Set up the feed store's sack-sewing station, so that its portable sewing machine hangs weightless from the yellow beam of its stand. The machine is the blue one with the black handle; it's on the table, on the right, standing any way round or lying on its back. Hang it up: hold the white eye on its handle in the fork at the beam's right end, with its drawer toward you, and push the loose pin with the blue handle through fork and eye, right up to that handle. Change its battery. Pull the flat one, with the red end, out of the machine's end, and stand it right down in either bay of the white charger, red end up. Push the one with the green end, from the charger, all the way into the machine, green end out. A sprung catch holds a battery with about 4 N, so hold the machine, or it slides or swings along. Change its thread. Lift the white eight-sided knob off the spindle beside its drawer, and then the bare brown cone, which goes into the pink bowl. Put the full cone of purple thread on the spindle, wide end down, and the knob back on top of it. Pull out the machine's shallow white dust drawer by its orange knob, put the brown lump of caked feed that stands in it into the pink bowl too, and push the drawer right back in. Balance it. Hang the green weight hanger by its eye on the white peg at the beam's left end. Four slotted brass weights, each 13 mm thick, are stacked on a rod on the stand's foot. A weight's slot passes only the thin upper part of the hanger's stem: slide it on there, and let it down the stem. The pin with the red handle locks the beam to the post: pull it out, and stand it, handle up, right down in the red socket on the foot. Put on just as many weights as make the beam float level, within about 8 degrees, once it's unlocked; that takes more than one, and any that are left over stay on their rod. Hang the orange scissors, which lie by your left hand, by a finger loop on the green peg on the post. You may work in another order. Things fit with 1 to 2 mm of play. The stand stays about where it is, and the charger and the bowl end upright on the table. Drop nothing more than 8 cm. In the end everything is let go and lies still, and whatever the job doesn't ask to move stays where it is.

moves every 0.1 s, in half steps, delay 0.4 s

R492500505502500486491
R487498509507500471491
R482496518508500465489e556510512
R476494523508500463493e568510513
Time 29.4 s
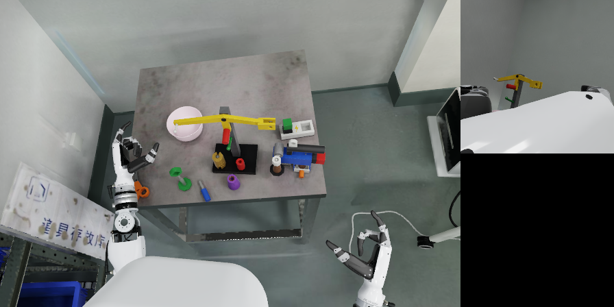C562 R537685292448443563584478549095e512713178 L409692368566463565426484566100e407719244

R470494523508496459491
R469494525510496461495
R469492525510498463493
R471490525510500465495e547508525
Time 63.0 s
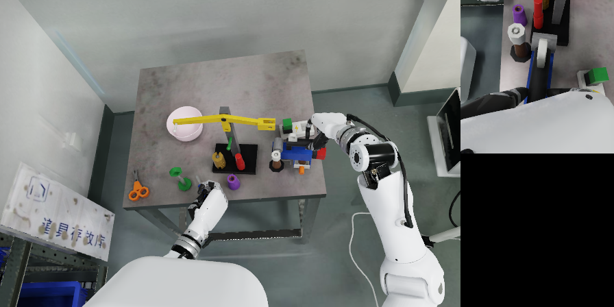C562 R522690350435576500499499600020e561684266 L451719331466563570590500543016e383712246

R488480503 L508458501504506481490
R469486509502498500490 L513444505507508473490
R455496513502496500490 L518446502507510467490
R441506516500494500490 L520452502506510465490
R440506518 L522456502506512465490
R453494513502496500490 L524462501506512465490e487496491
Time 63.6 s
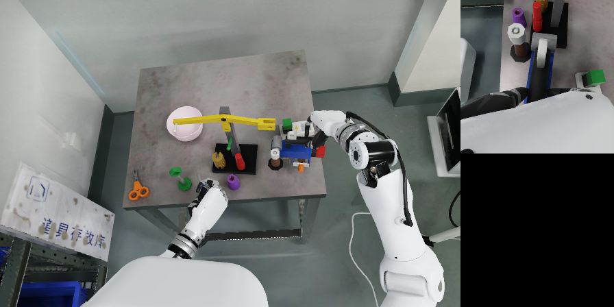C562 R521688351435576500499499600020e561683268 L452713331475565572591491540016e382712245

R469482507 L523464504506510465490
R486486503 L523470504505510467490
R494496501 L523468504505510467490
Re508492499 L524468503506512465490
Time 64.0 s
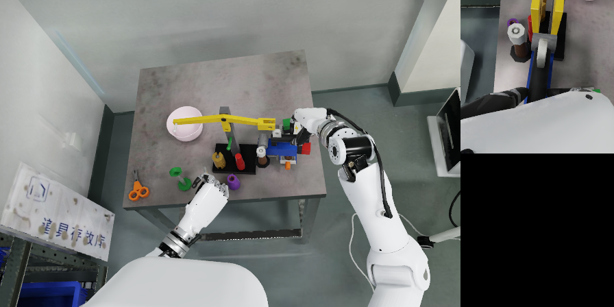C562 R512689354435576499497499600020e556682272 L458703331498565576589466531016e380712243

Re508492499 L526468503506512463490
R504498502 L524472503504510465490
L524470503504510465490
L526468503506510465490
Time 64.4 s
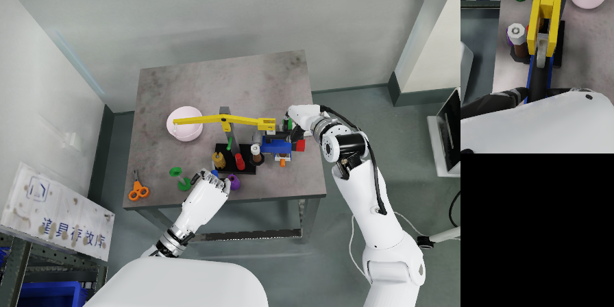C562 R509687354435576499495498600020e554681273 L463695331521559578579443522016e380712241

L526468503506510465490
L526468503504512463490
L524470503504510465490
L515480504504504479490
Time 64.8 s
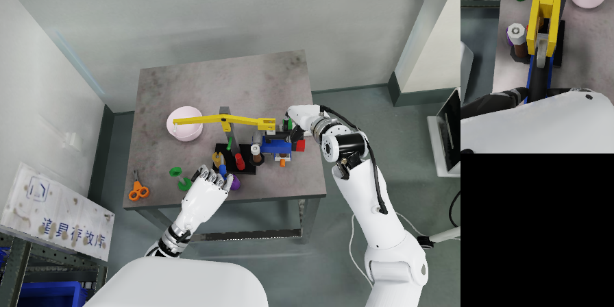C562 R509687355435576499496498600020e555681273 L469688331541548577564424513016e384714240

L513484505504504483490
L514480502504506481490
L514482502502506482490
L510484503502504484490
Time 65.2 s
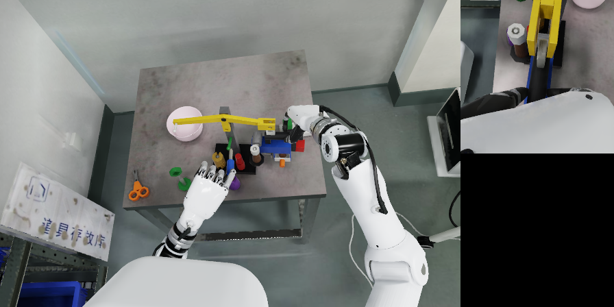C562 R509687354435576499496498600020e555681273 L474682331557533575543410506016e391717240

L504492504503502492490
L504494502503502492490
L506492501503504488490
L508490501502504486490
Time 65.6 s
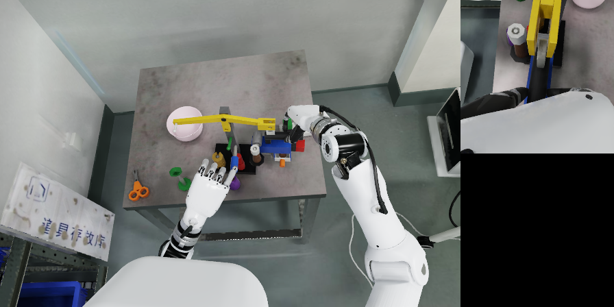C562 R509687354435576499496498600020e555681273 L477679331564525573533406503016e395718240

L506490503503504488490
L506490501501504488490
L504494502501502494490
hold
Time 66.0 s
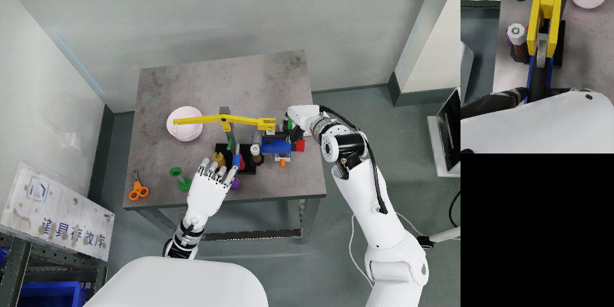C562 R509687354435576499496498600020e555681273 L478677331568517572525403500016e398719241

hold
hold
hold
R500498498 L521500506
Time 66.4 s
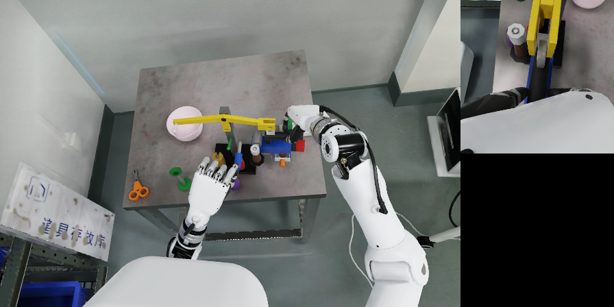C562 R509687354435576499496498600020e555681273 L479676331570513570520402499016e401719242

R500496498 L543500509
R500494498 L555498510
R500492498 L553498510502498498490
R500494498 L545498509
R500494500 L537498506e511492531
R500496500 L527496505e499490532
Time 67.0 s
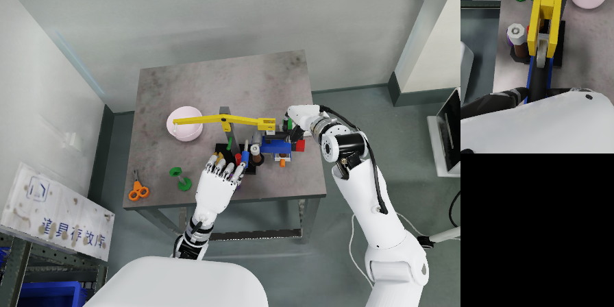C562 R509686354435576499496498600020e555680273 L485676332570513571520402499016e405719244

L516500502
R500496498 L511500507
R500496498 L509502511
R500494500 L511500511e497492524
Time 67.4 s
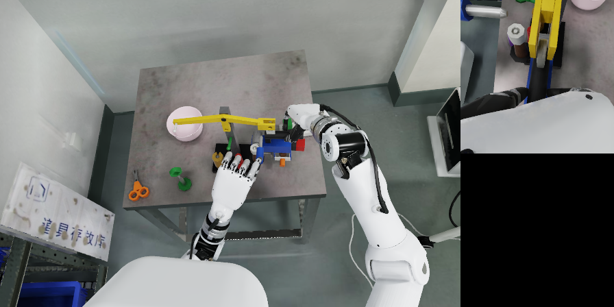C562 R509685354435576499496498600020e555680274 L493675334569512571519402498016e411719248

R500496500e508490499 L509498509e493490527
R500496500e510488499 L509500509
R504494500 L507502511
R502494502 L507500509
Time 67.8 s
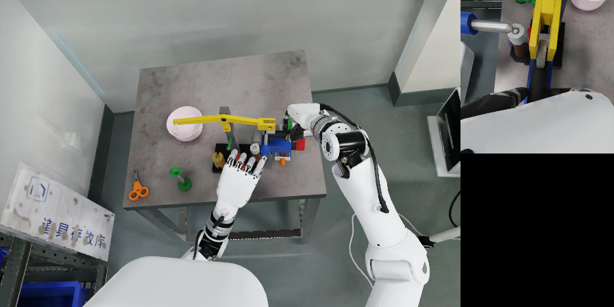C562 R509685354435576499496498600020e555679274 L495676335569512571518402498016e411718251

L504498504
Le493496511
Le491496509
hold
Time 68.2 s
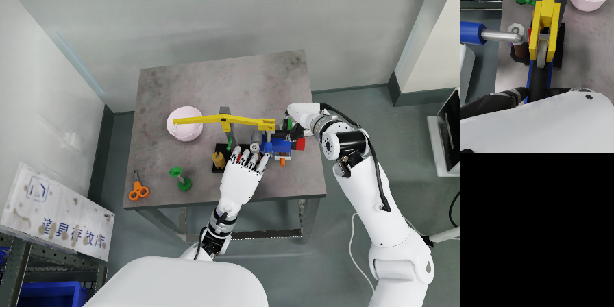C562 R509684354435576499496498600020e556678274 L497676337569512571519402498016e411716254

hold
hold
hold
hold
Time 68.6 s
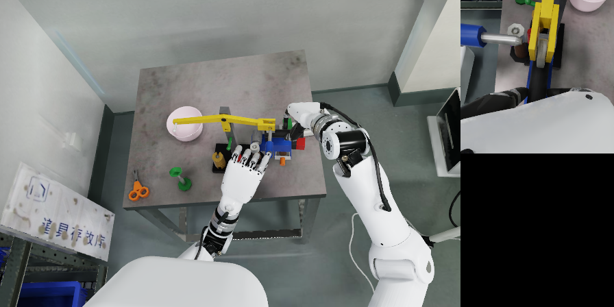C562 R509684354435576499496498600020e556678274 L497675337569512571519402498016e411716256

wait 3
L501502506498498500490
L501502512496496500490
L503500514
L503496514
R500494498 L501496510e492490521
R500488498 L502496502e488490519
R500486500500502500490
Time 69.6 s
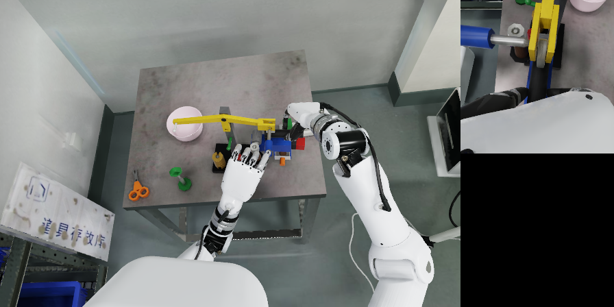C562 R509684354435576499496498600020e556678274 L497676339568514572519402500016e411716256

R500484500
R500484500
R500486500
R500492500 Le493494511
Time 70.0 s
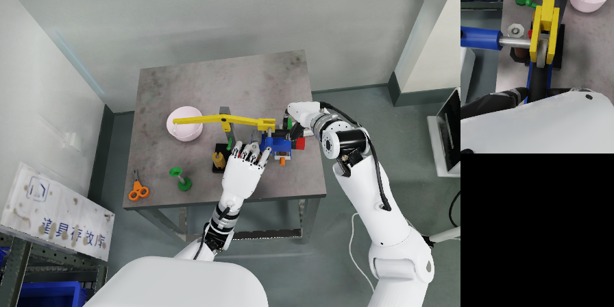C562 R509682354435576499496498600020e556677274 L497676340568513572519402500016e410714259

Re508492499 Le493494511
Re508492497
R506496501
R504498500
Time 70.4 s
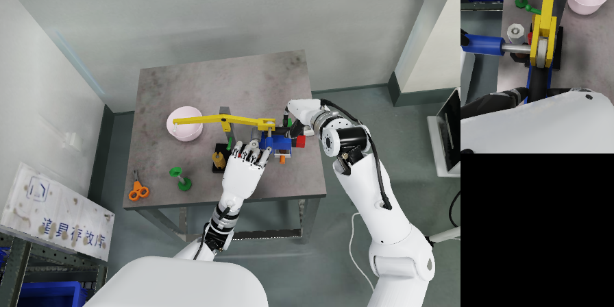C562 R509680354435576499497498600020e557675275 L497676340568513572519402500016e410714259

hold
hold
hold
hold
